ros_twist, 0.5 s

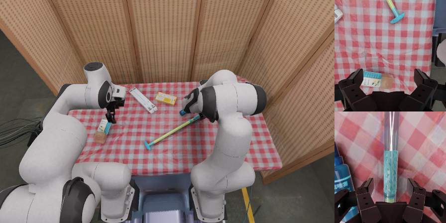R 482 -238 46, 0 0 -100, -84 -54 0, 58. L 320 242 311, -3 -2 -100, -100 -1 3, 85. Camera -191 -29 1116, 55 0 -84, 0 -100 0

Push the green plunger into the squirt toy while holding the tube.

right_twist: {linear: {x: -0.011, y: 0.000, z: -0.027}, angular: {x: 0.00, y: 0.00, z: 0.00}}
right_gripper: {position: 0.058}
left_twist: {linear: {x: 0.000, y: 0.000, z: 0.000}, angular: {x: 0.00, y: 0.00, z: 0.00}}
left_gripper: {position: 0.085}
